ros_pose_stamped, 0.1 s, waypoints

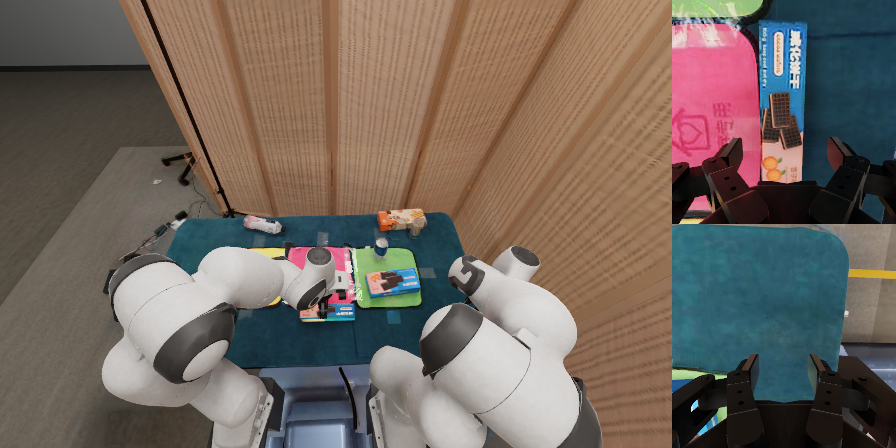R 266 -505 174, -2 3 -100, -100 -8 2, 44. L 296 5 106, -1 -1 -100, -100 -7 1, 76. Camera -116 -47 1087, 63 1 -78, 3 -100 0
right_pose: {position: {x: 0.2663, y: -0.5045, z: 0.1737}, orientation: {x: -0.735, y: 0.678, z: 0.018, w: 0.006}}
right_gripper: {position: 0.0445}
left_pose: {position: {x: 0.2963, y: 0.0054, z: 0.1064}, orientation: {x: 0.731, y: -0.682, z: -0.002, w: 0.005}}
left_gripper: {position: 0.0761}

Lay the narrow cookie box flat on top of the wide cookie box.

right_pose: {position: {x: 0.2513, y: -0.5100, z: 0.1702}, orientation: {x: -0.732, y: 0.681, z: 0.011, w: 0.009}}
right_gripper: {position: 0.0450}
left_pose: {position: {x: 0.2996, y: 0.0072, z: 0.1056}, orientation: {x: 0.733, y: -0.681, z: 0.000, w: -0.001}}
left_gripper: {position: 0.0759}
